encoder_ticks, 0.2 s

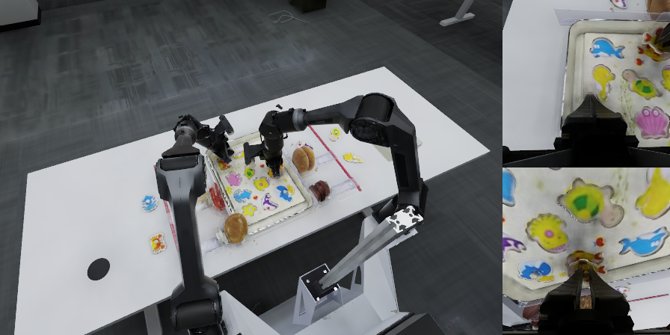R joints 38 124 -84 -6 62 -30, 324 -74 35, -5 -22 -97, 94 -34 3, 10. L joints -15 140 -108 -42 58 91, 461 39 21, 1 -55 -83, -100 -3 1, 0. Camera -97 217 748, 52 -24 -82, -43 -90 0
2478,3462,1091,1981,2755,1701,10,1874,3640,821,1574,2709,3085,0

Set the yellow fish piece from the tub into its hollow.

2475,3459,1090,1988,2754,1690,0,1874,3640,821,1574,2709,3085,0
